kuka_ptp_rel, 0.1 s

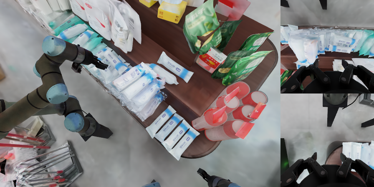R joints 61 -106 133 -117 -90 -29, 352 -429 240, 0 0 -100, 0 100 0, 88. L joints 74 -126 113 -105 -82 -16, 380 457 520, 47 2 -88, -5 100 -1, 88. Camera 236 -54 1188, 22 29 -93, 71 -71 -5

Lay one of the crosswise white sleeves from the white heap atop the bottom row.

L: PTP_REL {A1 2.67, A2 3.05, A3 0.12, A4 -0.75, A5 -0.62, A6 -4.60}
